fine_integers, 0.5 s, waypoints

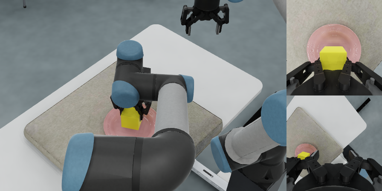R 329 -251 356, 0 -1 -100, -66 -75 1, 85. L 380 20 126, 0 0 -100, -85 -53 0, 48. Camera -274 602 1184, 48 -47 -74, -70 -72 0
32926,-25121,35639,29295,-11078,53,8499,37952,2023,12640,-27428,15298,-2,4783

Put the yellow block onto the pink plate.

32920,-25118,35627,29296,-11079,48,8500,37925,1944,10183,-27429,15297,-2,756
